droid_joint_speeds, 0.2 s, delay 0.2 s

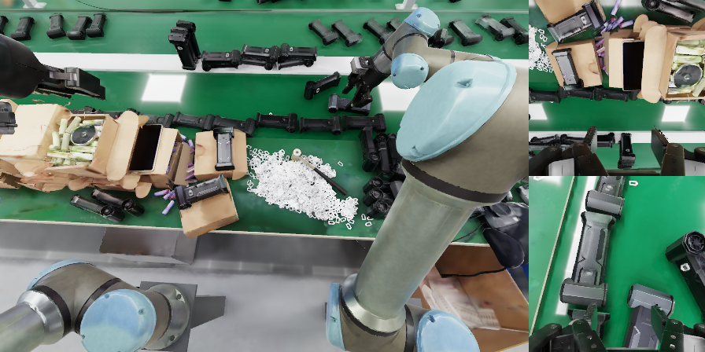R joints 78 -56 86 -120 -70 69, 707 -228 85, 8 35 -93, 98 14 13, 59. L joints 71 -127 112 -104 -81 -15, 377 364 442, 51 0 -86, 0 100 1, 60. Camera 69 7 766, 43 6 -90, 6 -100 -3

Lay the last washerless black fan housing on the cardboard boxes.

[-0.05, 0.10, -0.13, 0.02, -0.02, 0.27, 0.31, 0.00, 0.00, 0.00, 0.00, 0.00, 0.00, 0.31]
